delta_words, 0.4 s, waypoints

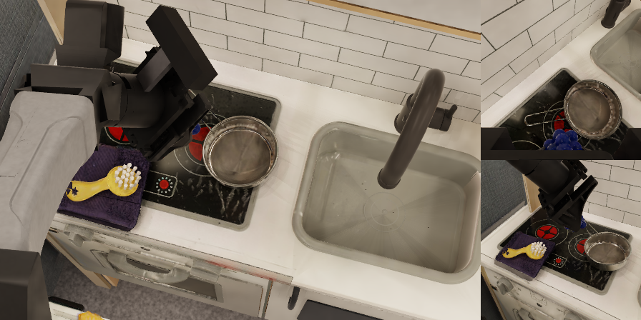R -82 770 337, 57 76 32, 50 -1 -86, 40. Camera 916, 0 93 36, 100 0 0

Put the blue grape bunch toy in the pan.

R right 78 down 14 near 10 tipnear 2 cw 6 tipleft 2 close 40
